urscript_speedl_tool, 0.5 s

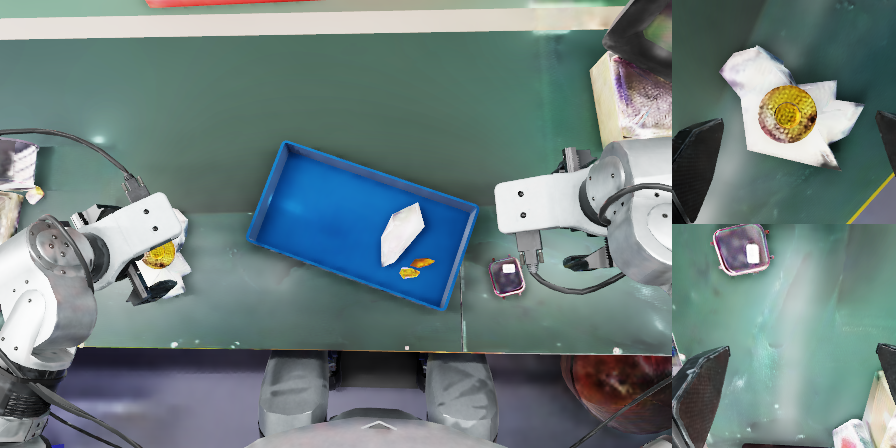R 209 598 89, 0 100 -4, -5 4 100, 81. L -253 639 63, 20 97 14, 49 2 -87, 82. Camera 700, -6 99 15, 100 6 0

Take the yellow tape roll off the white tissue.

speedl(in_tool([0.000, 0.000, 0.000, 0.00, 0.00, 0.00]), a=5) # right
rq_move(0) # right
speedl(in_tool([0.001, -0.001, 0.000, 0.00, 0.00, 0.00]), a=5) # left
rq_move(0) # left
